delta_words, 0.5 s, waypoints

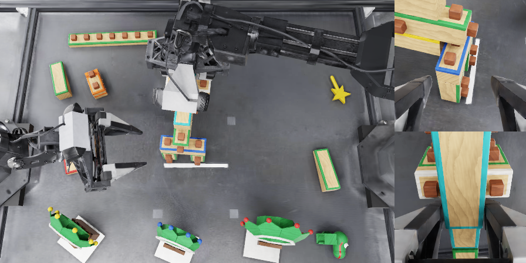R -16 661 318, 0 100 8, -100 -1 10, 31. L -112 669 167, 88 46 14, 16 -1 -99, 56. Camera 806, 0 96 29, 100 0 0

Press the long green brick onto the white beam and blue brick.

R right 1 down 4 close 31 L right 0 open 1
